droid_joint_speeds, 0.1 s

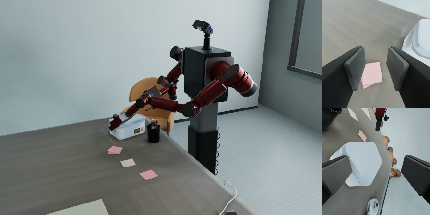R joints 119 -57 -1 118 -45 -62 -156, 366 -188 182, 87 41 -27, 42 -31 85, 78. L joints -133 -108 130 -52 -21 49 8, 635 54 149, 48 -55 -68, -75 -67 1, 31. Camera 939 1740 890, -32 -88 -34, -94 34 0

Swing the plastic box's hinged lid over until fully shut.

done
